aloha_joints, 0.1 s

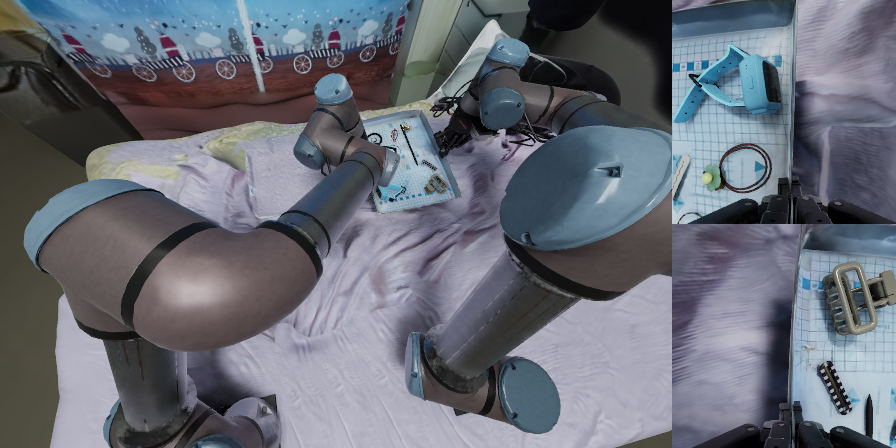R joints 64 -65 91 -113 -86 -25, 620 -414 140, -1 9 -100, 1 100 9, 3. L joints 51 -52 79 -129 -106 -39, 623 -159 127, -3 -34 -94, 1 94 -34, 3. Camera 163 37 785, 40 -9 -91, -21 -98 0
[0.882, -0.905, 1.383, -2.247, -1.858, -0.688, 0.04, 1.119, -1.132, 1.593, -1.971, -1.500, -0.432, 0.04]

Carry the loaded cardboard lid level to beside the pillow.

[0.793, -0.758, 1.149, -2.209, -1.853, -0.782, 0.00, 1.002, -1.050, 1.456, -1.925, -1.537, -0.547, 0.00]
